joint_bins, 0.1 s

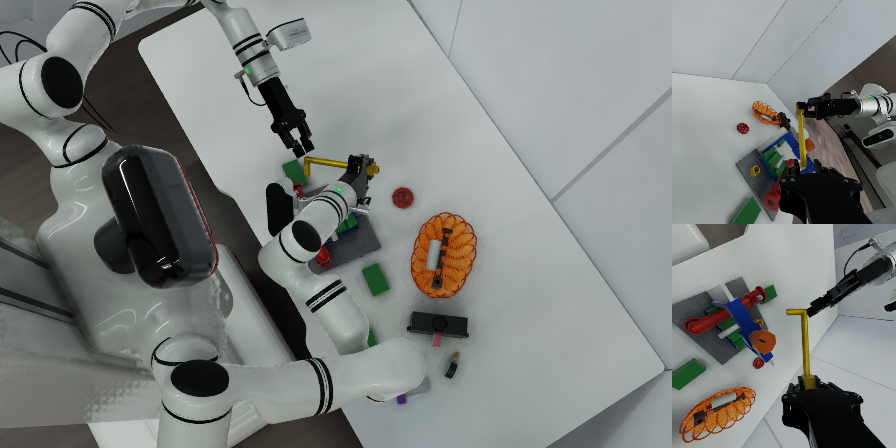R joints 57 98 -140 -114 -161 -77 -223, 390 22 224, 61 36 -71, 37 66 65, 21. L joints -37 -80 151 36 12 82 -97, 315 131 188, 1 -92 -39, -67 -30 68, 29. Camera 144 -314 1347, 13 24 -96, 87 -49 -1

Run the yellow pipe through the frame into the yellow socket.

128 128 128 128 128 128 128 0 128 127 128 129 128 126 128 132
